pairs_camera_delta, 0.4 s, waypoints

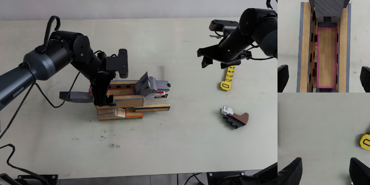R 252 -96 673, -11 31 94, 99 4 11, 60. L -83 -14 621, 29 40 87, 7 90 -43, 98. Camera 717, 2 -44 -90

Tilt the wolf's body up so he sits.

R: position x=+92 y=+30 z=+70 rotation rx=-8.1 ry=+11.1 rz=+16.0 grip=+2 | L: position x=+0 y=+0 z=+0 rotation rx=-0.1 ry=-0.1 rz=+0.1 grip=+1
